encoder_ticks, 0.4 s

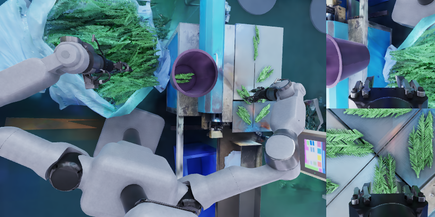R joints -125 -51 34 52 -111 1 60, 533 -544 766, 0 0 -100, -91 42 0, 56. L joints 140 12 -113 -121 -4 -26 59, 394 163 893, 19 -48 -85, -32 79 -52, 49. Camera 278 97 1717, 1 -18 -98, 33 -93 18
622,1471,2436,2644,783,2056,2734,56,3640,2182,765,673,2000,1756,2718,49

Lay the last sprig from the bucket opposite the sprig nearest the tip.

698,1474,2420,2676,786,2088,2765,80,3640,2182,765,673,2000,1756,2718,49
